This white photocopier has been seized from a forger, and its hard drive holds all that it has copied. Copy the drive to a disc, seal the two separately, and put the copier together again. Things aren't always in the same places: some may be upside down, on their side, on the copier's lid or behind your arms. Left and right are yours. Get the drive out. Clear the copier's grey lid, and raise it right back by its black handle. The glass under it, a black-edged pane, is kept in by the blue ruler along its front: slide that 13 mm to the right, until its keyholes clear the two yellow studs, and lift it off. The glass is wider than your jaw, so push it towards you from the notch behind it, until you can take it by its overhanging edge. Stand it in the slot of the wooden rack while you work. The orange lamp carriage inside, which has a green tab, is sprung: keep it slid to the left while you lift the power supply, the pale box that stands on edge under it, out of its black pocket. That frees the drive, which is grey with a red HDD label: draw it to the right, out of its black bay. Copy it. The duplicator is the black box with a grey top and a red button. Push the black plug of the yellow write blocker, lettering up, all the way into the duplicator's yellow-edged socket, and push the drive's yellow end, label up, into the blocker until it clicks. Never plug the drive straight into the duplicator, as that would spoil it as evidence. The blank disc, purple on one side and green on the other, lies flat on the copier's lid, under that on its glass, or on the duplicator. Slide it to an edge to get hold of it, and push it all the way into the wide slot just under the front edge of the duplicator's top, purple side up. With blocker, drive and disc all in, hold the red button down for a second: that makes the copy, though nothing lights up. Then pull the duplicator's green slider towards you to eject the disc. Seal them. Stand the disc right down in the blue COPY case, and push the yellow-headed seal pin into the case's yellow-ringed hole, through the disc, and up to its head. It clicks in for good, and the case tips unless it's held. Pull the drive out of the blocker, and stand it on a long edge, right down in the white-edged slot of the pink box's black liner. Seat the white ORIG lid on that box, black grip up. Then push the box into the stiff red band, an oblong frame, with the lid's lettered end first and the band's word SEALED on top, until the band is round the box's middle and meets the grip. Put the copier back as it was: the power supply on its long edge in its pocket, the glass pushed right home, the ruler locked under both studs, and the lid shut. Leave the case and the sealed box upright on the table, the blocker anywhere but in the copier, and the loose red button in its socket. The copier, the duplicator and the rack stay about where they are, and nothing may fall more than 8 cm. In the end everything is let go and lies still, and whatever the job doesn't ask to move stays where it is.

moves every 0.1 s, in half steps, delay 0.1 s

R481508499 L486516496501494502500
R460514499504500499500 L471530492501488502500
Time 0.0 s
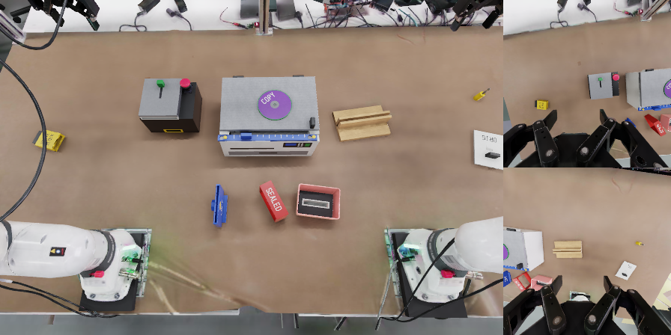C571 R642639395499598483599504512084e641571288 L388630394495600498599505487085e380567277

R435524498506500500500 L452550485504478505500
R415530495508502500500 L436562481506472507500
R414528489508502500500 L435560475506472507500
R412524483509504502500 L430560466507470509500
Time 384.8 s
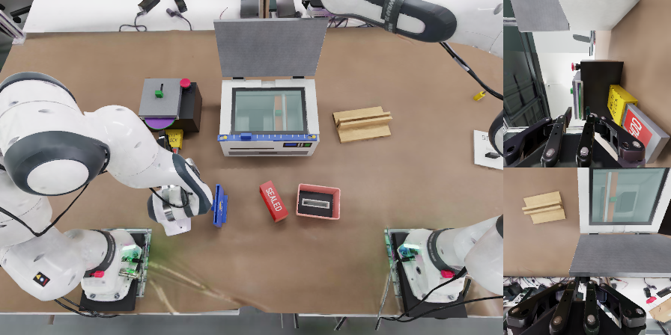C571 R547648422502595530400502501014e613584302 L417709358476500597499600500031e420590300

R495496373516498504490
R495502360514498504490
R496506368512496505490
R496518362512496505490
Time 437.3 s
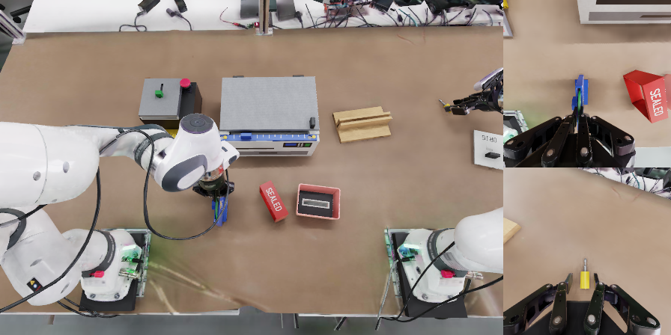C571 R695731396472587541582500557045e656589313 L468711298498597474600502497004e395567267

R501500504
R501500504
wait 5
R502504499
R504510499
R506514500
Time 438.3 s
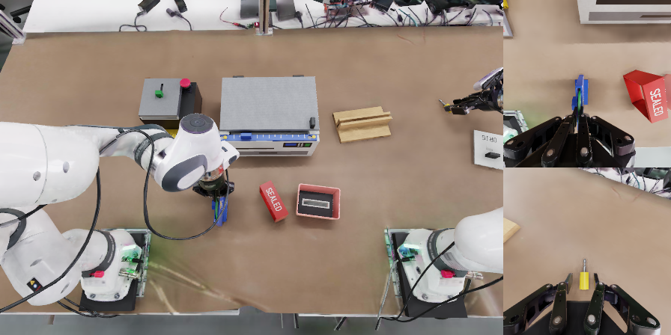C571 R695731396472587541582500557045e656589313 L468711298498597474600502497004e395567267

R506518500
R506514500
R504508501
R504502501
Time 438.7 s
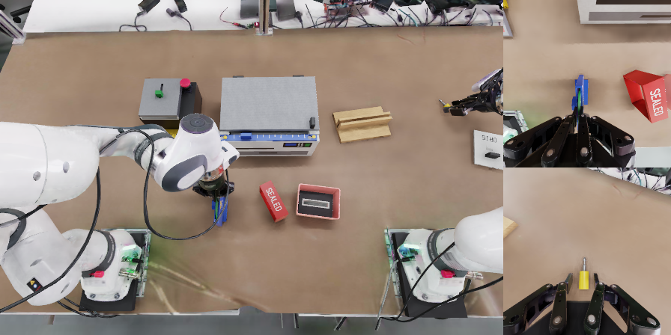C571 R696733396472587540582500557045e657590315 L468711298498597474600502497004e395567267

R504498501
R504496501
R504498501
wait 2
R502498499502502499460
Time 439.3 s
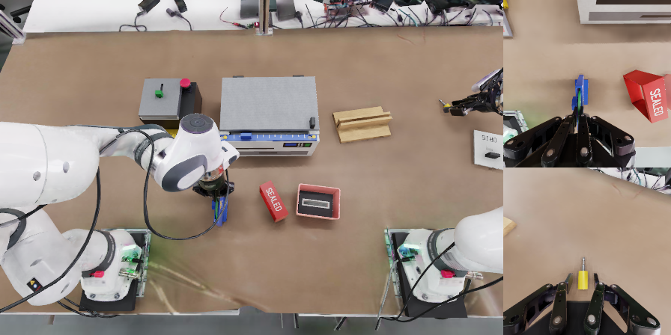C571 R696733397472587540582500557045e657591315 L468711298498597474600502497004e395567267

R502498499502502499460
R501500498500502500460
R499500498500502500472
R498500499500500500480
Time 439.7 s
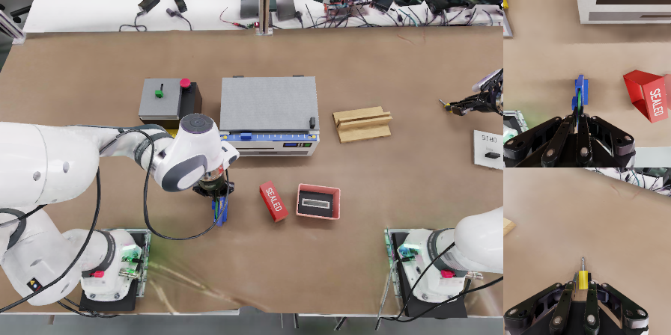C571 R697733397472587541582499557020e657591315 L468711298498597474600502497004e395567267

R498500499500500500480
R496500499500500500480
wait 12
R496476499
R496454499
R483426505496506495490
R472400510493510491490
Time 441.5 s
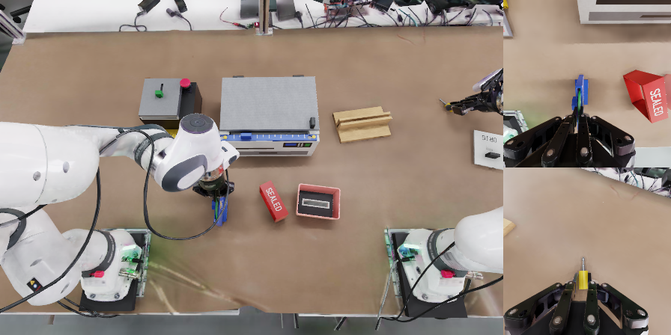C571 R697732397473587542583499556020e656590314 L468711298498597474600502497004e395567267

R446384509490516486490
R424378505489520482490
R401382487488520480490
R386390472488520480490
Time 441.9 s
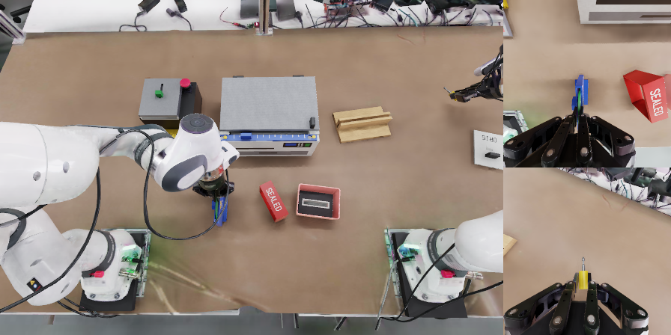C571 R692718402483590541586494550020e650583307 L468711298498597474600502497004e395567267

R388408457489516484490
R398424448492514488490
R409436443493512490490
R436452450494510493490
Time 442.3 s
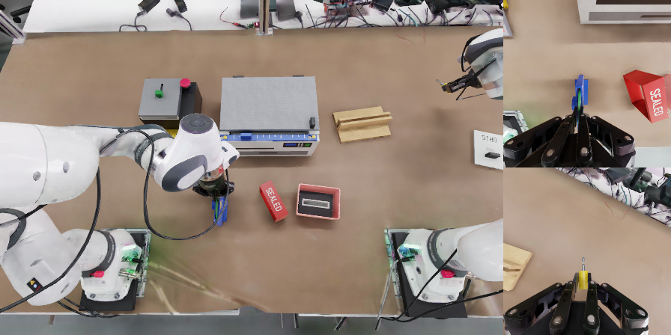C571 R676706401496593537589487544020e642575296 L468711298498597474600502497004e395567267

R434456450496508495490
R430456451498508494490
R419452448498508494490
R425458455499508498490
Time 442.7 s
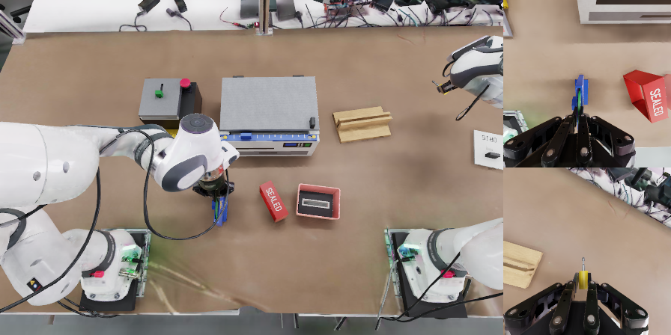C571 R668701396503594534590482541019e642570286 L468711298498597474600502497004e395567267

R420460452
R421460450500504500490
R415462443499504498490
R428468450
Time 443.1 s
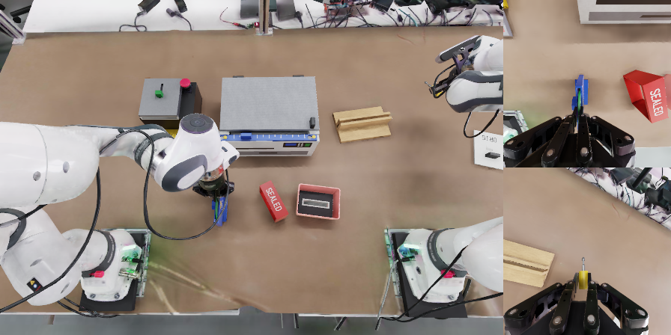C571 R657697392506594534590480539019e645568278 L468711298498597474600502497004e395567267

R431466447499504498490
R435466446499504496490
R429464441498504494490
R443468447498504494490
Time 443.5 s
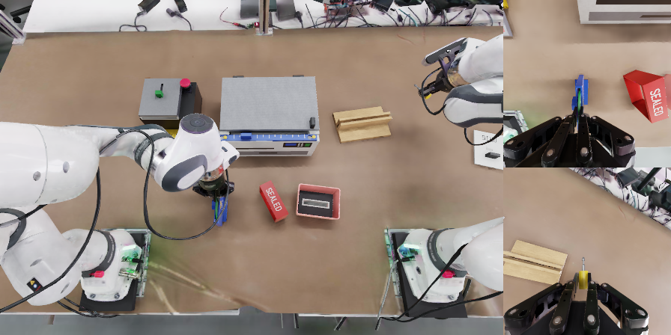C571 R644694387508594533590479539019e646567271 L468711298498597474600502497004e395567267

R443468446500502494490
R442470444502502493490
R435470439502502493490
R450474448502502493490
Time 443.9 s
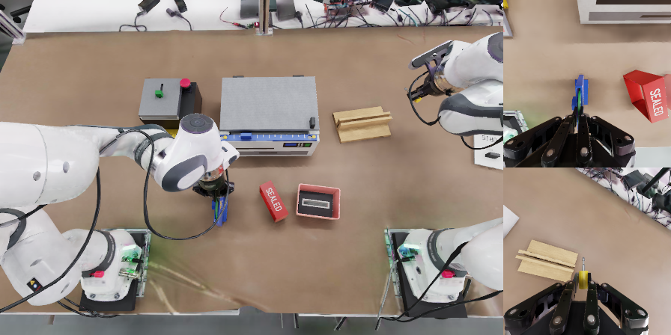C571 R633691381509594533589478539019e646566265 L468711298498597474600502497004e395567267

R449472446502502493490
R447472444502502493490
R437470441502500491490
R450474450504500493490
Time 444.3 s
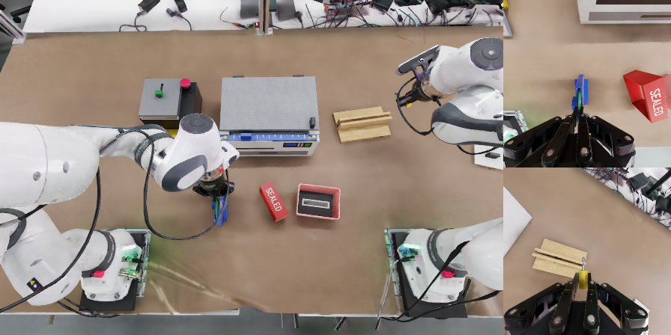C571 R623689375511594532588476540019e646566260 L468711298498597474600502497004e395567267

R446474449504500493490e505502445
R443476446506500492490e506502446
R436476441506498492490
R453478451505500495490
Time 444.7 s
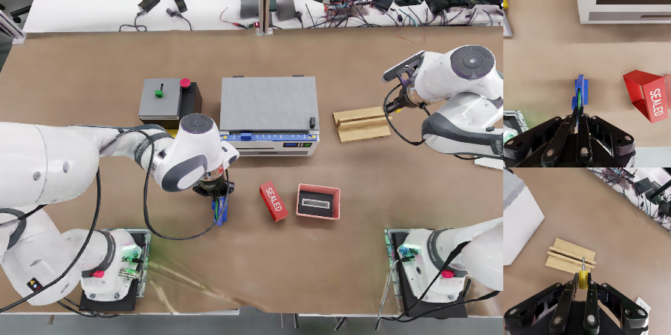C571 R612687369512594533587474543019e645565256 L468711298498597474600502497004e395567267

R452478449505500495490
R448478448505498495490
R434478442507498494490
R446480449505498496490
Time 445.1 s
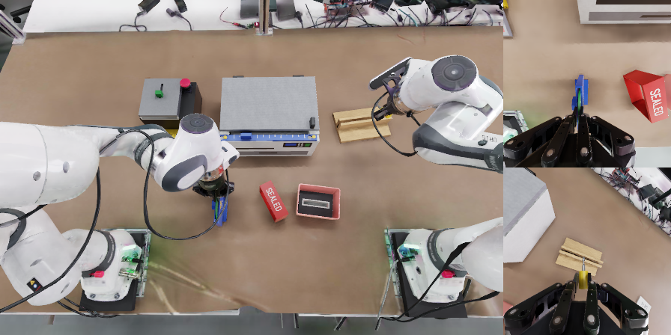C571 R603686363514593534584471545019e644566253 L468711298498597474600502497004e395567267

R443480447507498496490
R443480447507498496490
R436480441507498496490
R448480450506498498490
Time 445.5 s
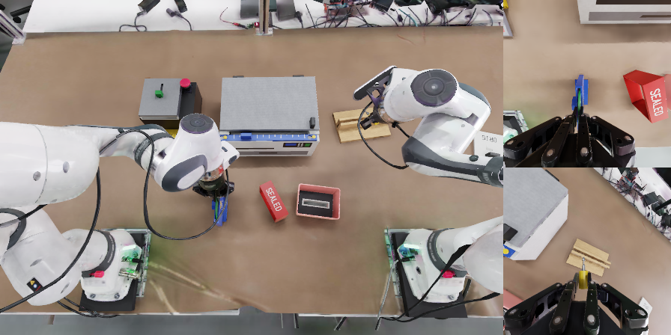C571 R592685357514592536582469548019e644566251 L468711298498597474600502497004e395567267

R446480451506498498490
R443480452508496498490
R433480448508494498490
R446480455508496498490
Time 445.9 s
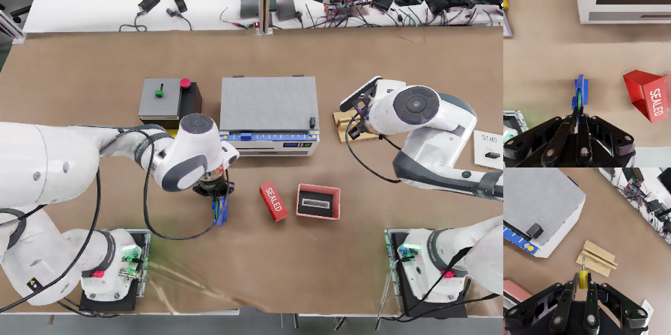C571 R582685350513591538579467552019e643566250 L468711298498597474600502497004e395567267

R442480456508496498490
R438482457508496498490
R429482454508494498490
R442484463508496498490
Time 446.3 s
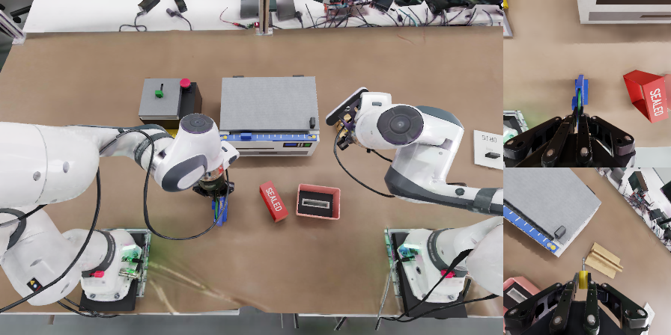C571 R573684343512590541575465556019e642566248 L468711298498597474600502497004e395567267

R437490462508494498490
R431496463508492498490
R422500460510490497490
R433500469509494495490
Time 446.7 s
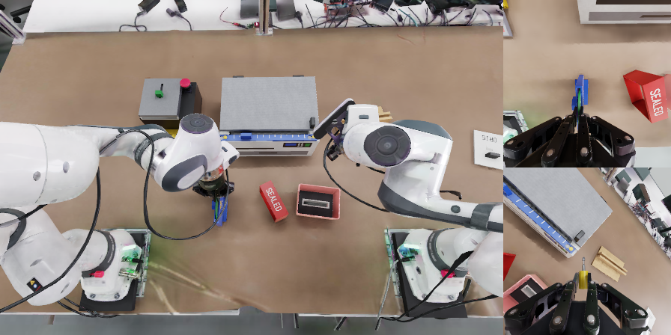C571 R563683336509589544571463559019e641566248 L468711298498597474600502497004e395567267

R429502470509492495490
R425504471511490495490
R416504468513486496490
R431504476512490497490
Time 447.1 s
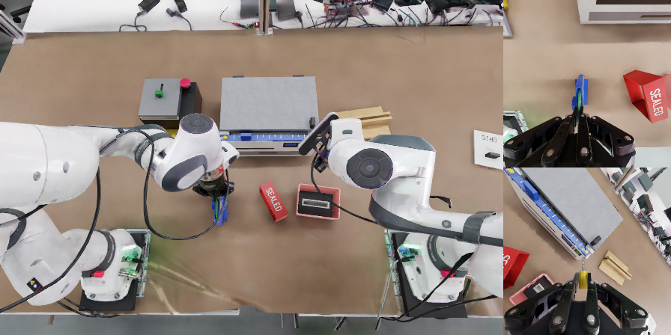C571 R553684330507588548567460563019e638566249 L468711298498597474600502497004e395567267

R428506475512488497490
R426508473514486498490
R416510468516482498490
R430510474514488498490
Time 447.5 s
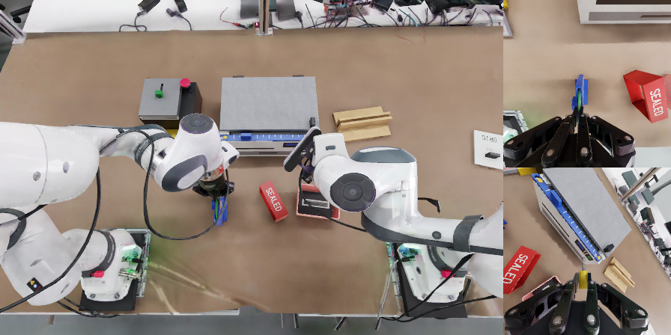C571 R543685324504585552560457567019e634566252 L468711298498597474600502497004e395567267

R425512471514486498490
R421512472516484498490
R412514467518480499490
R426512475515486500490
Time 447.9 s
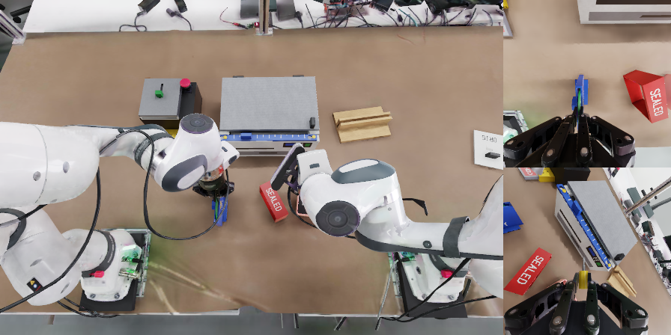C571 R534687318500582557552452570019e629566256 L468711298498597474600502497004e395567267

R424518474516484499490
R420520475519480501490
R412524469523478500490
R406532462523474502490
